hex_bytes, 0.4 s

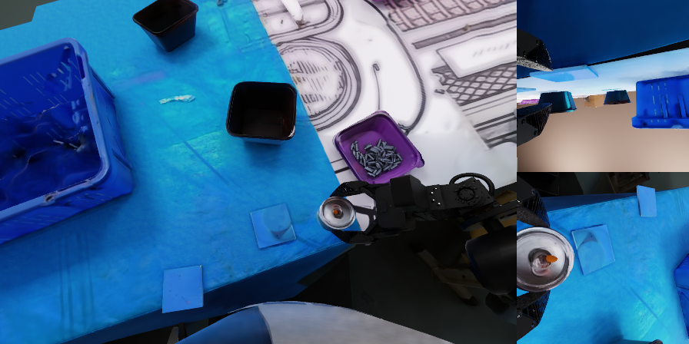R 141 567 88, -71 71 4, 5 0 100, 76. L -218 617 -165, -6 8 100, 11 -99 8, 42. Camera 649, -5 94 33, 100 6 0

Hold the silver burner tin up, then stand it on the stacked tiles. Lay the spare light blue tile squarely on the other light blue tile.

8008008008008008009FF80378880977F8937388C8
